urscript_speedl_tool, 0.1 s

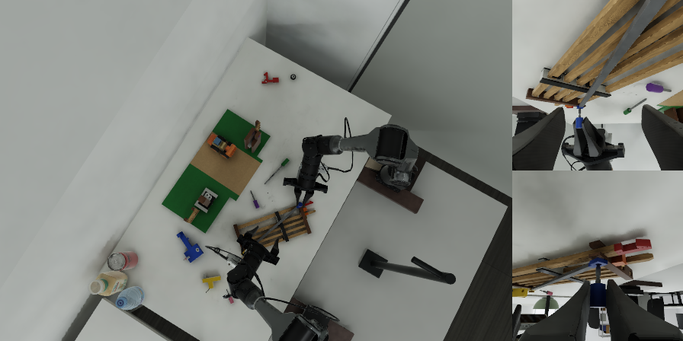R 151 1385 127, -13 69 -72, 98 -1 -19, 13. L 34 1371 14, 37 71 60, -84 -1 54, 69. Camera 1440, 0 99 17, 100 0 0

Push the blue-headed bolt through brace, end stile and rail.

speedl(in_tool([0.000, 0.000, 0.000, 0.00, 0.00, 0.00]), a=5) # right
rq_move(255) # right
speedl(in_tool([0.000, 0.000, 0.000, 0.00, 0.00, 0.00]), a=5) # left
rq_move(53) # left
